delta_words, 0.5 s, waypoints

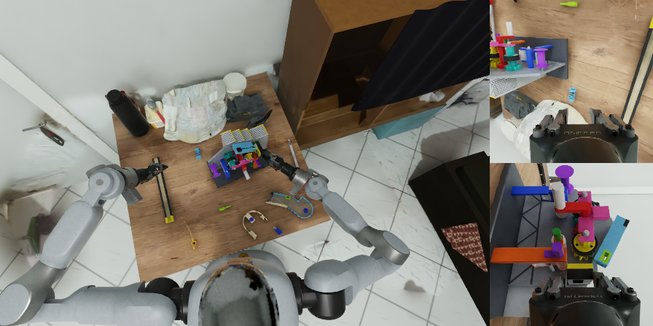R 57 1110 480, -80 -1 59, 0 -100 -1, 40. L -337 1010 359, 30 84 45, -79 48 -38, 36. Camera 1264, -1 93 36, 100 1 0

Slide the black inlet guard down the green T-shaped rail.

R down 8 close 40 L open 1
